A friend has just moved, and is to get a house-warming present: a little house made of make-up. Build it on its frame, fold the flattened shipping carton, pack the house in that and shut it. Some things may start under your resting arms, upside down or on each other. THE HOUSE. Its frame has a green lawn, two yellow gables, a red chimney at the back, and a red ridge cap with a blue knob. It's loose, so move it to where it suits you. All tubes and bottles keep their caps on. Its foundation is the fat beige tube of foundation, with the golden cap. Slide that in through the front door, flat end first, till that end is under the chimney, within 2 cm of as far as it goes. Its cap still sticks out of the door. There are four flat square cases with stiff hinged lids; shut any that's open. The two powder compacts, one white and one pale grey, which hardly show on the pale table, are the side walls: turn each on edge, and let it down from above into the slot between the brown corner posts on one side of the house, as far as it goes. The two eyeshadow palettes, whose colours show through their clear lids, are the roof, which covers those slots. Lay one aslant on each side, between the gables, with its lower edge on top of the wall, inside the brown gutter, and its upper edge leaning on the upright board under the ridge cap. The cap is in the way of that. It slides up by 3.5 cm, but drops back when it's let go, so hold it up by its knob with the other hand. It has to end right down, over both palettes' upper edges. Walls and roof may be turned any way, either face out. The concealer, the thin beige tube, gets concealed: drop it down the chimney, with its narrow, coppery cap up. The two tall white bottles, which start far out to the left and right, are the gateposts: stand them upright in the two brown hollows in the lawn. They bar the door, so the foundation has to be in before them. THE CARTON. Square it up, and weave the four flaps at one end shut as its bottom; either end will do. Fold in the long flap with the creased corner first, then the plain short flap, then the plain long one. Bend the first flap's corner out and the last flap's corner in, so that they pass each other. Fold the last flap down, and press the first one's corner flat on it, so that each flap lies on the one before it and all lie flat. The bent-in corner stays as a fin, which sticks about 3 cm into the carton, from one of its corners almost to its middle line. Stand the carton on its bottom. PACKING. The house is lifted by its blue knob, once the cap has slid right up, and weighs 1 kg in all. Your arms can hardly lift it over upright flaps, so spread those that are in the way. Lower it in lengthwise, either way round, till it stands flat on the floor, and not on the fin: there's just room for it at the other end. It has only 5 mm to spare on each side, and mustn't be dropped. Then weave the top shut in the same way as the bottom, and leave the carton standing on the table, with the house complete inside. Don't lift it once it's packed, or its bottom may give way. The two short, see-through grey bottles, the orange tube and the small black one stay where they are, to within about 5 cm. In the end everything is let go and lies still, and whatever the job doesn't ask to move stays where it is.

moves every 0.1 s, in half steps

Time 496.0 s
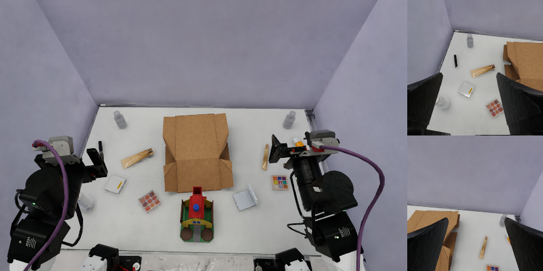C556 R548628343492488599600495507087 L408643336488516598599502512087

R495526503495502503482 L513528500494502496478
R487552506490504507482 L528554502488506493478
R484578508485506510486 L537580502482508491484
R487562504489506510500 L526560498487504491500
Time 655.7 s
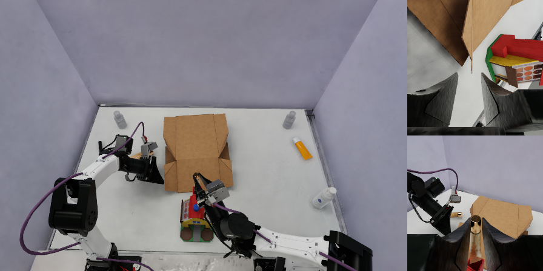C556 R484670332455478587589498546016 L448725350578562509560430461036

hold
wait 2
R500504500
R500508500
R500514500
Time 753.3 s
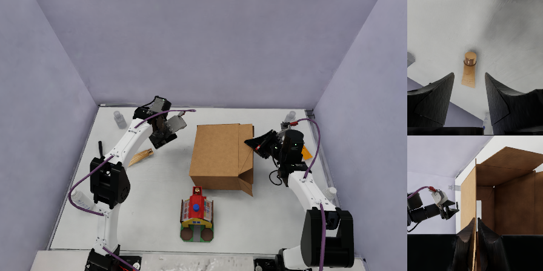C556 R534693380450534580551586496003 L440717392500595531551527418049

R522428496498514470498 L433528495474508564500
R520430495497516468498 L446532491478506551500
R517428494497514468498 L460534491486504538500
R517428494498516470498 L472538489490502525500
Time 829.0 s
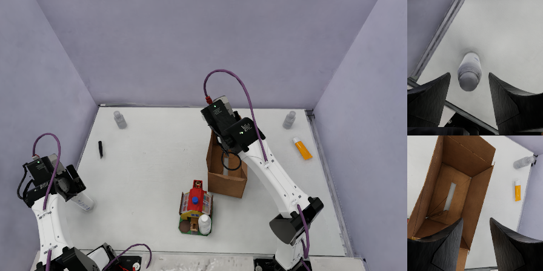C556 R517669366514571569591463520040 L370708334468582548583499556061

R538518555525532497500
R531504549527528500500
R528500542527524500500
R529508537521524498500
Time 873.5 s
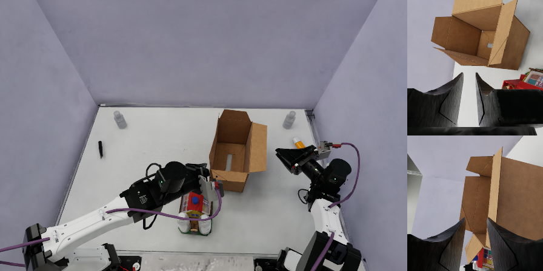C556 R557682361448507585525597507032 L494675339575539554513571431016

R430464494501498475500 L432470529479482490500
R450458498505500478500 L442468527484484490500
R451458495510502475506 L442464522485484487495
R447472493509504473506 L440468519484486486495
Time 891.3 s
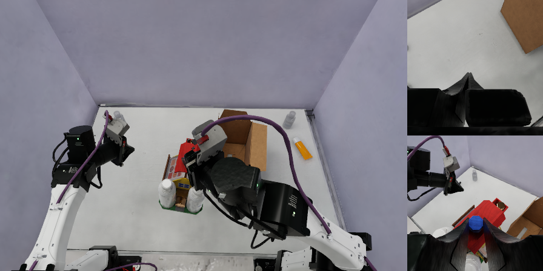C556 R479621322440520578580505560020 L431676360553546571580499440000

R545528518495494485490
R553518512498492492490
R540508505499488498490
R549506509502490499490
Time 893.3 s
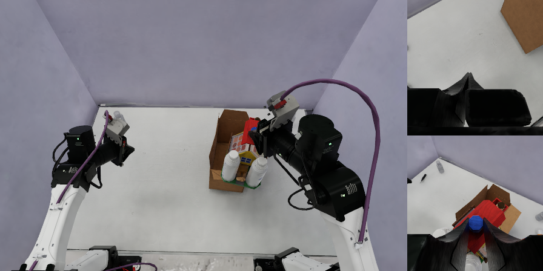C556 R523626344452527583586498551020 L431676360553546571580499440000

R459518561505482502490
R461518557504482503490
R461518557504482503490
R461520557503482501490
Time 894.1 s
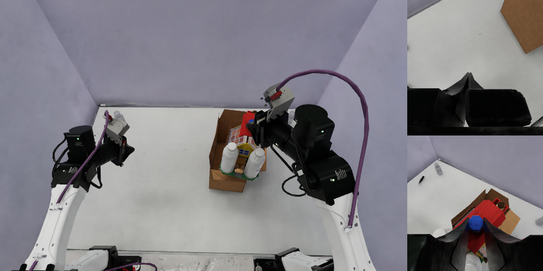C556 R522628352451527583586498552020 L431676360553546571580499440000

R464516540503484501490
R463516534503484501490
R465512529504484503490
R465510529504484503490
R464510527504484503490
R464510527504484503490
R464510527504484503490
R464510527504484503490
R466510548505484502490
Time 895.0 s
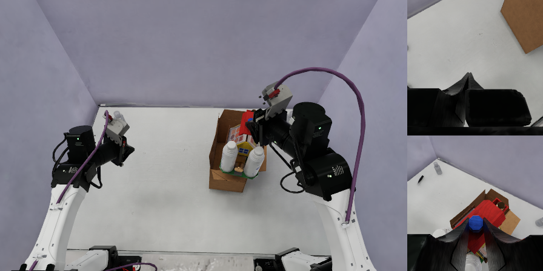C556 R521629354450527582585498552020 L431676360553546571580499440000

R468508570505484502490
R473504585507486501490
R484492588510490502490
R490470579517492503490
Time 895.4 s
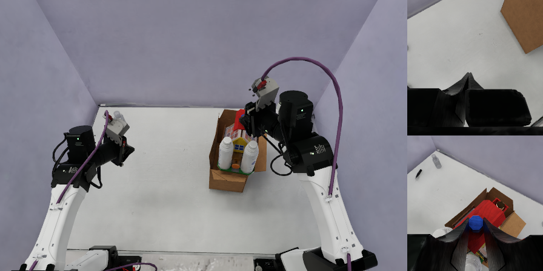C556 R519637364449535579584500555020 L431676360553546571580499440000

R492446569523492506490
R488434562526490507490
R484436562524488508490
R483444542521488507490
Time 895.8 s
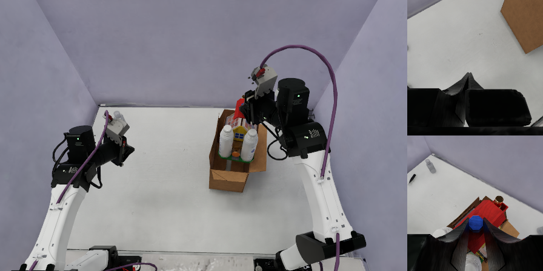C556 R520636376450533580584499554020 L431676360553546571580499440000

R484456535519488506490
R486464525516490505490
R486464525514490506490
R485462528516490505490
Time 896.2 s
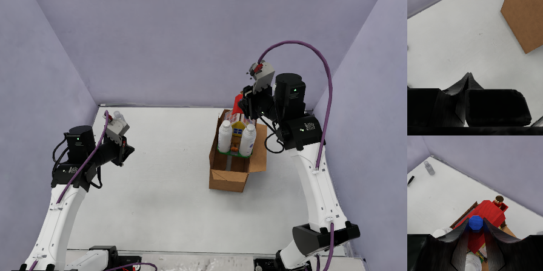C556 R519637380449533579584499554020 L431676360553546571580499440000

R487460522517490507490
R487460520517492507490
R488458517519492506490
R487458518519492506490
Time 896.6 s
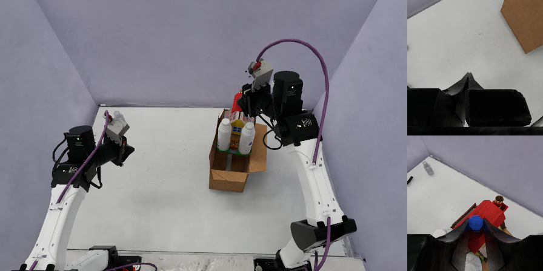C556 R519639383449533579584499554020 L431676360553546571580499440000

R487458518519490506490
R487460518519490506490
R488462517519492506490
R487460515519492506490
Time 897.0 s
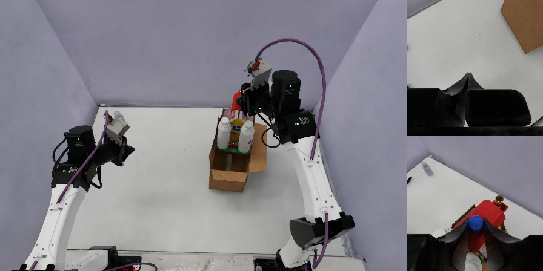C556 R519640385449533579584499554020 L431676360553546571580499440000

R487458511519492506490
R488460508518492505490
R489464505516492505490
R489466505513492505490
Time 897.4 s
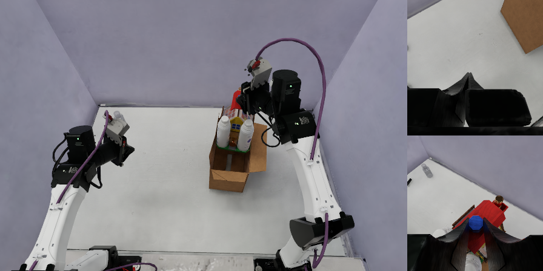C556 R519639386449531580584499554020 L431676360553546571580499440000

R489466505513492505490
R489466505513492505490
R489464505515492504490
R490460503516492505490
R489458501516492505490
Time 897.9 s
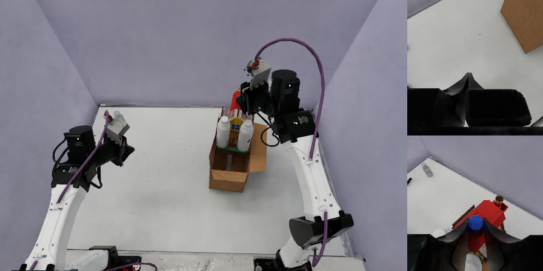C556 R518640386448532579584499555020 L431676360553546571580499440000

R492458502516492505490
R492458502516494505490
R492460502516494505490
R492460502516494505490
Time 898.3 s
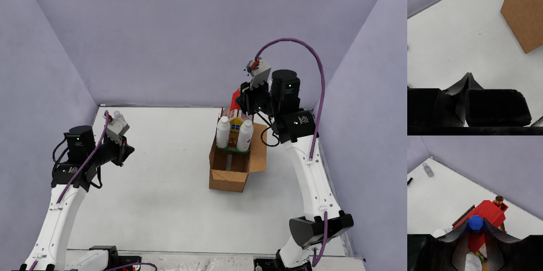C556 R518640386448532579583499555020 L431676360553546571580499440000

R493458504516494505490
R493466504516494505490
R493472504516494505490
R495478503516494505490
R495486503515494504490
R496492500513494505490
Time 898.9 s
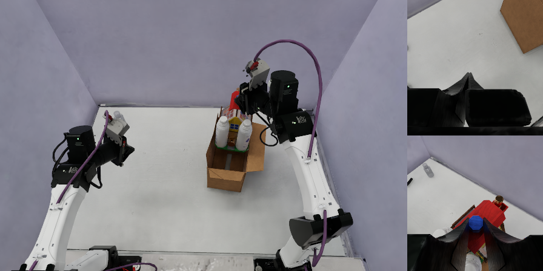C556 R518642388447532579583499556020 L431676360553546571580499440000

R500488496515496504490
R498480492518496505490
R498470487520494504490
R500458482521494505490
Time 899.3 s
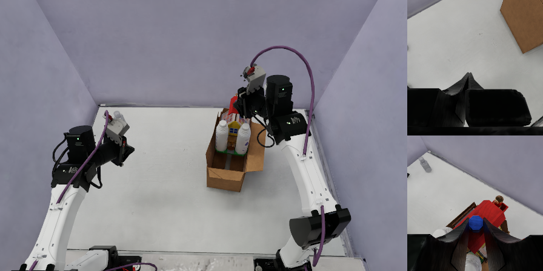C556 R518650390447535577583501556020 L431676360553546571580499440000

R501450479523494506490
R501452479523494506490
R501458479523496506490
R502464481523496506490
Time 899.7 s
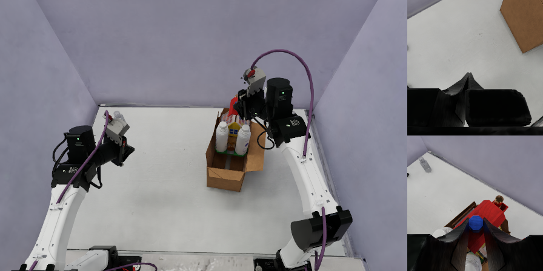C556 R518651389447534578583500556020 L431676360553546571580499440000

R500468482521496505490
R501466484521496505490
R501462484521496505490
R501458484521496505490
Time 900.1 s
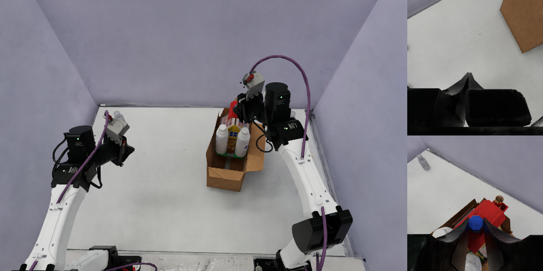C556 R518655389447534578583500556020 L431676360553546571580499440000

R502456481522496505490
R500452482522496505490
R502448481522496505490
R500444482521496505490
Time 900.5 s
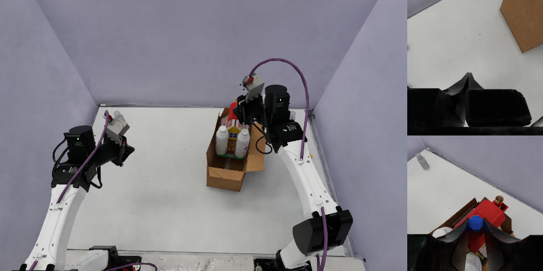C556 R518657389447534578583500556020 L431676360553546571580499440000

R500442482521496505490
R500444482521496505490
R500442482521496505490
R500442482521496505490
R502444481521496505490
R502444481521496505490
R496464482521498505490
R491486482521498505490
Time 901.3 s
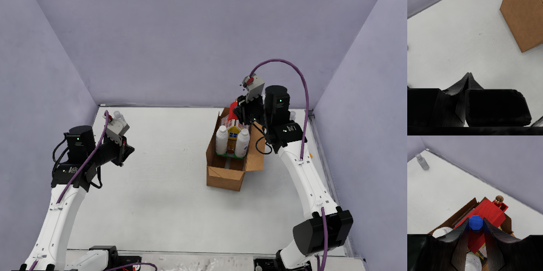C556 R518658389447533578583499556020 L431676360553546571580499440000

R490506485519502506490
R491516491519504506490
R491514495519506506490
R488506495520506508490
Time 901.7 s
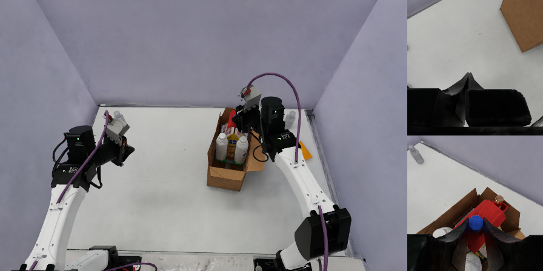C556 R518670389449535579584500554020 L431676360553546571580499440000

R489496492522504509490
R491490491524502508490
R493486490525500510490
R493486490524500508490
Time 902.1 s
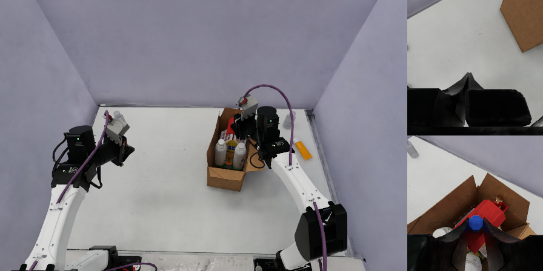C556 R518681389450535579585500553020 L431676360553546571580499440000

R491486491524498508490
R492488493524500508490
R490480494524498508490
R490472494524498508490
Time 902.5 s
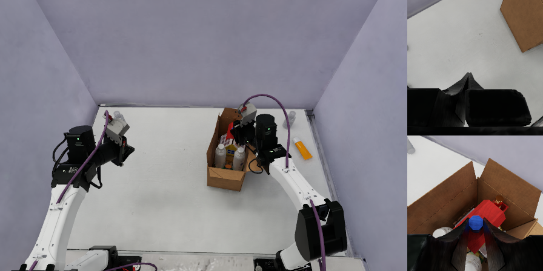C556 R519688389450535580585499553020 L431676360553546571580499440000

R488464495522498509490
R489462496522498509490
R488464495520498508490
R488470495519498506490
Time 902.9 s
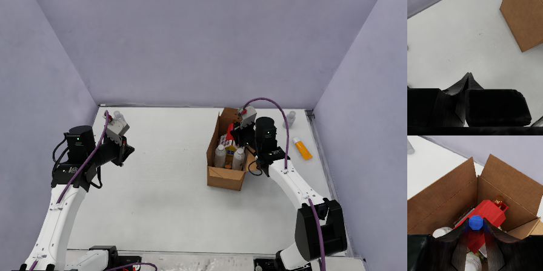C556 R519689389450533580585499553020 L431676360553546571580499440000

R488476495517498507490
R488480495517498507490
R488488495517498507490
R488496495516498505490
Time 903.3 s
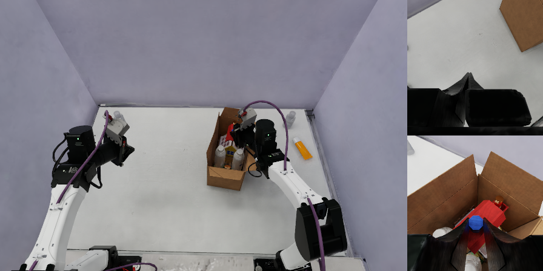C556 R518691389450530581585498553020 L431676360553546571580499440000

R488506493514498506490
R489518492511498504490
R490518489508498503490
R490528489
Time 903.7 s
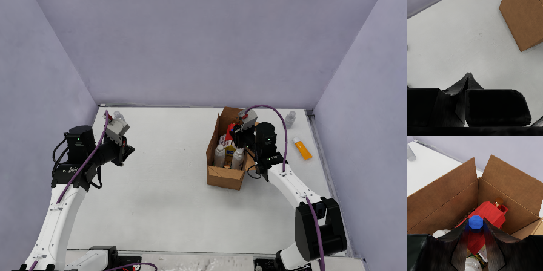C556 R518690389449525583585498553020 L431676360553546571580499440000

R492536488
R492542488
R492542488
R494548487
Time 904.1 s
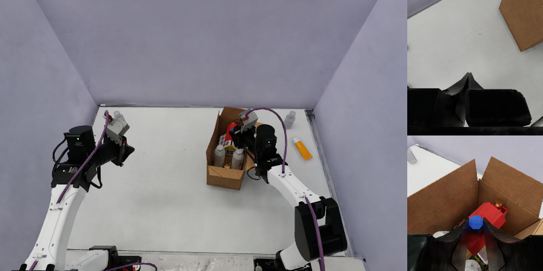C556 R518690390449521583585497553020 L431676360553546571580499440000

R494554487494498496490
R494560487494498496490
R493566486493498495490
R494566487491498495490
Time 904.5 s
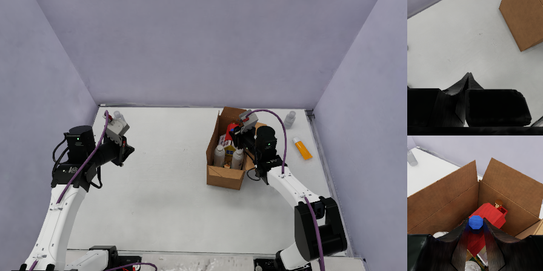C556 R518690389449519584585497553020 L431676360553546571580499440000

R494566487490498494490
R494566487488498493490
R496566487488500493490
R496566487488500493490
R496566487488500493490
R495566485488498493490
R493566486486498494490
R493566486486498494490
R496566487486498494490
R496566487486498494490
R496566487486500494490
R496566487488500493490
R496566487486500494490
R496566487486498494490
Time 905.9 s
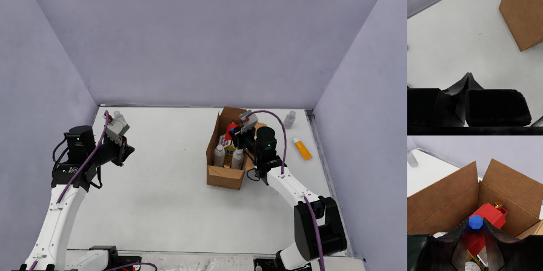C556 R517690390448518584585497553020 L431676360553546571580499440000

R495566485486498494490
R495566485486498494490
R496566487486500494490
R496580479478500491514
R500594473470500488500
R498588474470498488523
R500598469462498487512
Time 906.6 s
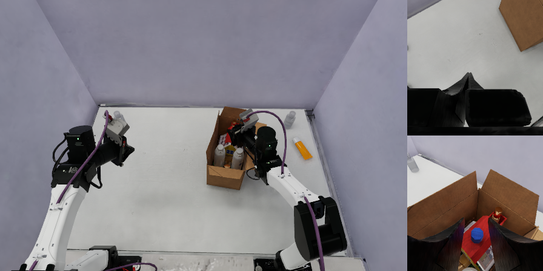C556 R517686391448512585585495553039 L431676360553546571580499440000

R506584463460500486507
R512566461458502487500
R514550455455502486500
R515542454453502486500
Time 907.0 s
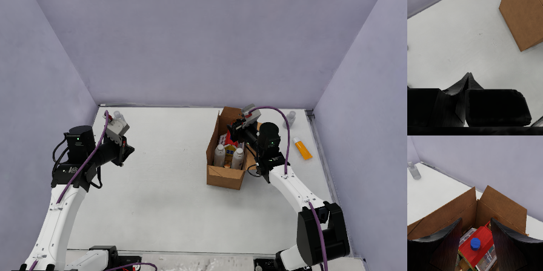C556 R517678390448509585585493553043 L431676360553546571580499440000

R522552445450502485500
R527568437445500485500
R538578419440500483500
R549574409440500483500
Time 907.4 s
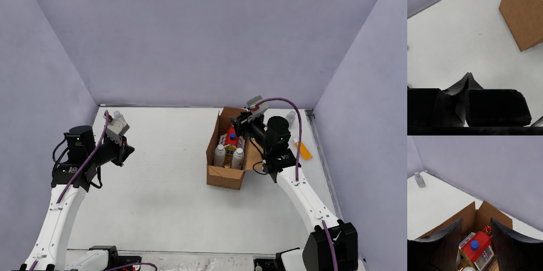C556 R520660385448506585585492552043 L431676360553546571580499440000

R540596424441500485500
R523622444441500485500
R508652467439498485500
R504674480435498485500
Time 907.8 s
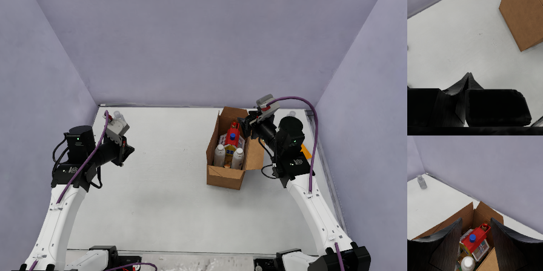C556 R523652378449505586585490552043 L431676360553546571580499440000

R503672483437498486500
R503666483440500487500
R504662485442500486500
R504662485442500486500
R504660485442500486500
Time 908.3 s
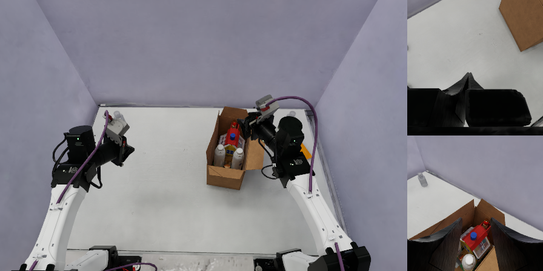C556 R523654378448507585585491552043 L431676360553546571580499440000

R504660485443500488500
R504660485443500488500
R504658485443500488500
R504658485445500487500
R504658485443500488500
R504658485443500488500
R504658485443500488500
R504658485443500488500
R504658485445500487500
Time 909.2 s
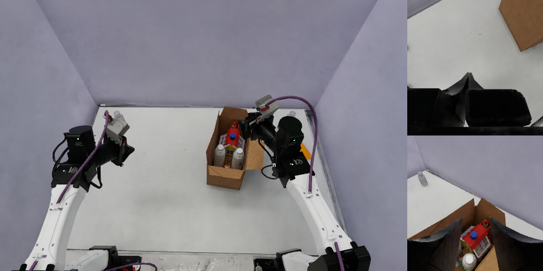C556 R523655378448508585585492552043 L431676360553546571580499440000

R504654485445500487500
R505640482450500489500
R505620478455500491500
R504610476460500491500
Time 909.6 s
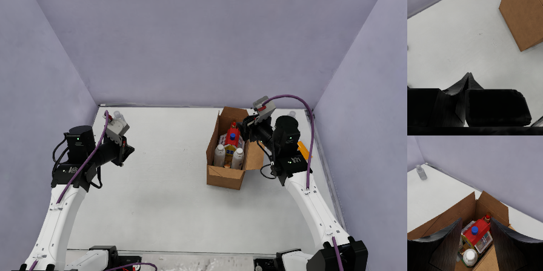C556 R523660379449513585585493552043 L431676360553546571580499440000

R504610476460500491500
R504610476460500491500
R506610477460500491500
R520612499459494489484 L530498498496500502500
R536606522461488488484 L561496497490500503500
R548592543462482487488 L585494496488498504500
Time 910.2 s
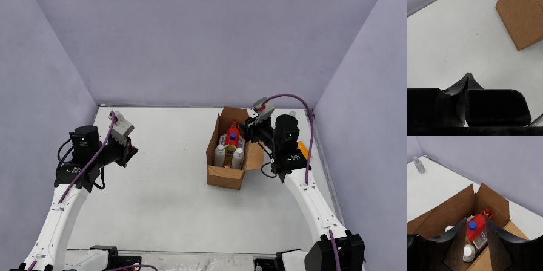C556 R526667383448520583584495554027 L437676359555548568578499438000

R539570534469482491500 L567492500488494504500
R534550528474476493485 L558492505488486504500
R531544522478472495485 L556492506488484504500
R539546534479470497489 L572490505488484504500
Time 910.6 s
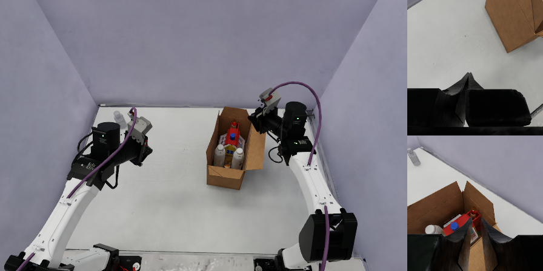C556 R534668393443523579579492560013 L449675358554553565578497437000

R533554522477478498500 L557492503492486502500
R533562517473476500495 L552492501493484504500
R531558514474474502495 L554492500493482504500
R542548526478472504500 L571486498496484504500
